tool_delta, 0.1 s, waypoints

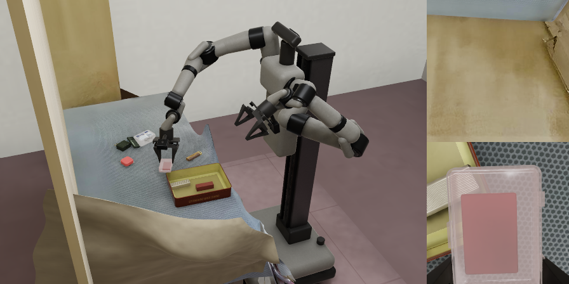R -192 1130 1521, -2 94 -34, -100 0 8, 49. L 104 875 1355, -74 62 -26, 36 4 -93, 89. Camera 1233, 0 56 83, 100 0 0

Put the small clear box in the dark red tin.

R535462513507501479458 L500500500500500500499
